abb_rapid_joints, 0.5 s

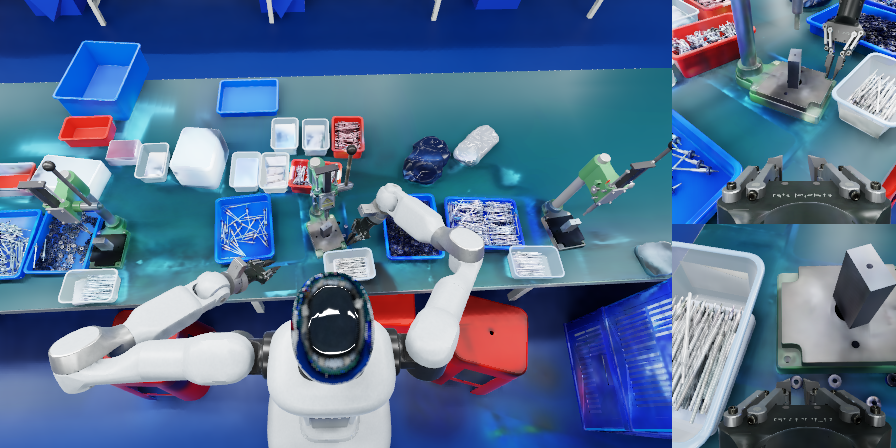R joints 2 60 -65 60 22 0 -65, 510 -87 16, -17 47 -87, 95 31 -1, 13. L joints -41 5 117 -129 -63 15 1, 370 186 137, 53 -53 -67, -71 -71 0, 27. Camera -143 11 1407, 47 -3 -88, -3 -100 2
T_ROB_R: MoveAbsJ [2.4,60.4,-64.5,60.4,22.3,-0.5,-65.4], vmax, fine, tool0;
T_ROB_R: g_MoveTo 13.1;
T_ROB_L: MoveAbsJ [-40.8,4.6,116.7,-128.8,-62.6,15.4,0.8], vmax, fine, tool0;
T_ROB_L: g_MoveTo 26.9;

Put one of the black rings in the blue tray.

T_ROB_R: MoveAbsJ [4.3,59.0,-63.9,62.5,22.9,-1.6,-66.6], vmax, fine, tool0;
T_ROB_R: g_MoveTo 0.0;
T_ROB_L: g_MoveTo 28.1;
